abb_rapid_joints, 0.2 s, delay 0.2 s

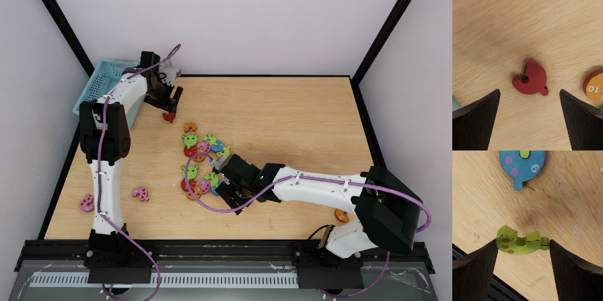R joints 59 87 48 -26 3 11, 162 -45 56, 27 33 -90, 74 -67 -2, 61. L joints -7 136 113 -41 10 18, 533 226 58, 43 -22 -88, -45 -89 0, 73. Camera -119 -3 849, 50 0 -86, 0 -100 0
T_ROB_R: MoveAbsJ [58.9,87.5,48.1,-26.0,3.2,10.7], vmax, fine, tool0;
T_ROB_R: g_MoveTo 60.6;
T_ROB_L: MoveAbsJ [-6.6,135.5,113.2,-40.8,10.3,17.9], vmax, fine, tool0;
T_ROB_L: g_MoveTo 72.7;

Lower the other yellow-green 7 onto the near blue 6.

T_ROB_R: MoveAbsJ [59.9,92.2,49.3,-19.1,3.4,7.5], vmax, fine, tool0;
T_ROB_R: g_MoveTo 48.0;
T_ROB_L: MoveAbsJ [-6.6,135.0,113.4,-40.4,10.8,18.4], vmax, fine, tool0;
T_ROB_L: g_MoveTo 72.6;
